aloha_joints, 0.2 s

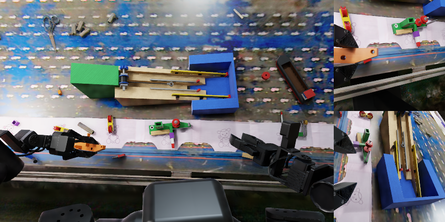R joints -6 -119 54 -155 -113 -15 -5, 277 -198 203, 48 51 -71, 12 -84 -53, 53. L joints -48 109 -77 -120 26 -13 -53, 240 340 167, -2 -52 -85, -99 12 -5, 28. Camera 153 -7 1102, 24 7 -97, 1 -100 -7
[-0.845, 1.903, -1.350, -2.097, 0.448, -0.233, -0.932, 0.27, -0.100, -2.081, 0.948, -2.702, -1.965, -0.260, -0.086, 0.51]

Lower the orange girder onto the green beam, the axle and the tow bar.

[-0.856, 1.846, -1.364, -2.015, 0.581, -0.452, -0.978, 0.13, -0.114, -1.936, 0.835, -2.763, -2.251, -0.262, -0.242, 0.49]
